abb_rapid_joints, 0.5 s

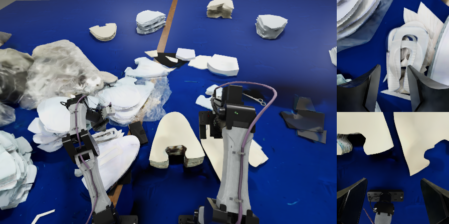R joints -10 86 109 -87 -5 -9, 273 -233 313, 45 -1 -89, 0 -100 0, 87. L joints 23 148 144 -84 28 89, 481 340 69, 21 -42 -88, -92 -40 -3, 43. Camera -49 -56 873, 62 1 -78, 0 -100 -1
T_ROB_R: MoveAbsJ [-10.4,85.8,109.4,-87.3,-4.5,-9.3], vmax, fine, tool0;
T_ROB_R: g_MoveTo 87.0;
T_ROB_L: MoveAbsJ [22.7,148.2,143.8,-83.8,27.9,89.4], vmax, fine, tool0;
T_ROB_L: g_MoveTo 43.3;

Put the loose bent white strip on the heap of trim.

T_ROB_L: MoveAbsJ [30.8,125.9,119.9,-83.2,18.7,88.7], vmax, fine, tool0;
T_ROB_L: g_MoveTo 44.2;
